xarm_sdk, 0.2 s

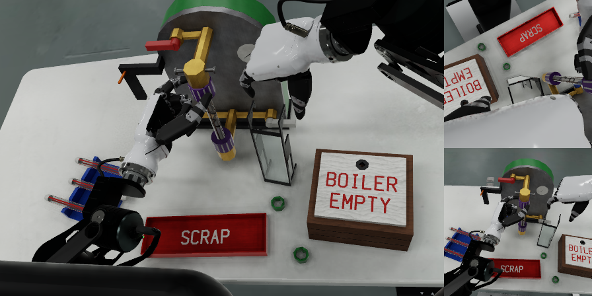R 404 -128 223, -22 25 -94, 46 88 12, 67, tips -43 109 191, -40 191 203, -49 122 151, -69 128 142, -89 134 133. L 441 -9 224, 51 -76 41, 85 53 -7, 36, tips 37 93 198, 40 163 210, 44 111 154, 66 116 149, 87 119 142. Camera 6 -209 714, 53 25 -81, 13 -97 -22
right.set_servo_cartesian([403.7, -127.6, 223.3, 172.5, -17.9, 155.0])
right.set_gripper_position(598)
right.move_thumb(-42.5, 109.3, 191.4)
right.move_index(-39.9, 190.8, 202.6)
right.move_middle(-49.2, 121.9, 151.5)
right.move_ring(-68.9, 127.9, 141.6)
right.move_little(-88.6, 134.4, 132.5)
left.set_servo_cartesian([440.5, -9.4, 224.0, -9.2, 65.7, -66.3])
left.set_gripper_position(297)
left.move_thumb(37.3, 92.6, 198.2)
left.move_index(40.4, 163.2, 210.3)
left.move_middle(43.6, 111.2, 154.5)
left.move_ring(65.5, 115.5, 148.5)
left.move_little(86.9, 118.6, 142.1)

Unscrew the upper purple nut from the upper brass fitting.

right.set_servo_cartesian([405.6, -114.0, 221.9, 176.0, -12.6, 160.4])
right.set_gripper_position(641)
right.move_index(-40.1, 190.3, 202.8)
left.set_servo_cartesian([440.8, -9.2, 224.0, -9.3, 65.7, -66.5])
left.set_gripper_position(185)
left.move_thumb(37.3, 92.4, 198.2)
